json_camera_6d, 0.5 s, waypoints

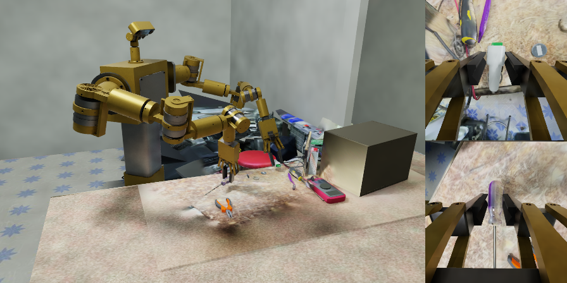R 71 165 1574, 2 73 68, 80 40 -45, 25. L 332 107 1778, 25 97 -7, -97 24 -9, 31. Camera 755, 0 -94 -34
{"right": {"position": [0.071, 0.165, 1.574], "rotation": [0.606, -0.552, 0.573, 0.795, 0.402, -0.454], "gripper": 0.025}, "left": {"position": [0.332, 0.107, 1.778], "rotation": [0.073, -0.086, -0.994, -0.966, 0.241, -0.092], "gripper": 0.031}}

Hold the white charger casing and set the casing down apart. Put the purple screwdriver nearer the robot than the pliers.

{"right": {"position": [0.038, 0.158, 1.556], "rotation": [0.474, -0.619, 0.626, 0.879, 0.381, -0.289], "gripper": 0.000}, "left": {"position": [0.332, 0.107, 1.778], "rotation": [0.074, -0.085, -0.994, -0.966, 0.240, -0.093], "gripper": 0.000}}
